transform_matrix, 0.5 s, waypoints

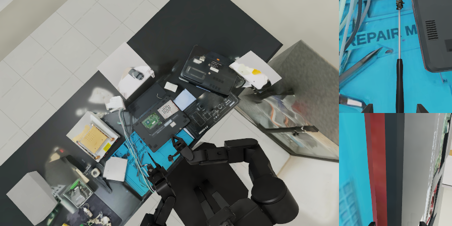R 388 -38 34, 89 8 -45, 45 5 89, 31. L 335 147 71, 71 -2 -71, -2 -100 0, 31. Camera 404 -21 1194, 10 -7 -99, -58 -81 0
right matrix: -0.094 0.449 0.888 0.388 0.996 0.048 0.081 -0.038 -0.006 0.892 -0.452 0.034; gripper: 0.031
left matrix: 0.708 -0.023 0.705 0.335 -0.016 -1.000 -0.017 0.147 0.706 0.000 -0.709 0.071; gripper: 0.031

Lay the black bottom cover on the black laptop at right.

right matrix: -0.092 0.445 0.891 0.396 0.996 0.042 0.082 -0.037 -0.001 0.894 -0.447 0.035; gripper: 0.030
left matrix: 0.710 -0.023 0.704 0.335 -0.015 -1.000 -0.017 0.147 0.704 0.002 -0.710 0.071
